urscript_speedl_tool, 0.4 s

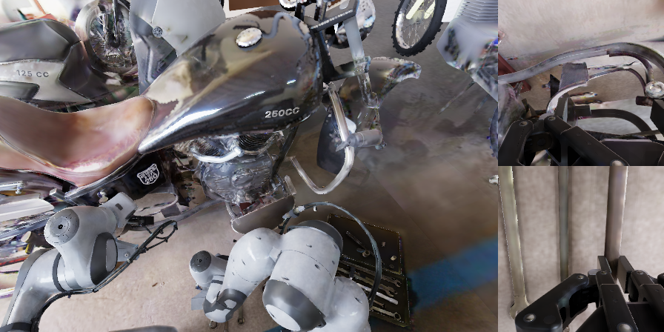R -157 1111 256, 0 100 0, -100 0 -6, 16. L -389 743 382, -3 88 48, -100 0 -6, 89. Camera 1146, -1 76 64, 100 1 0

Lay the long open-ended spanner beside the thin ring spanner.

speedl(in_tool([0.001, -0.001, 0.024, 0.00, 0.00, 0.00]), a=5) # right
rq_move(255) # right
speedl(in_tool([0.000, 0.000, 0.000, 0.00, 0.00, 0.00]), a=5) # left
rq_move(0) # left
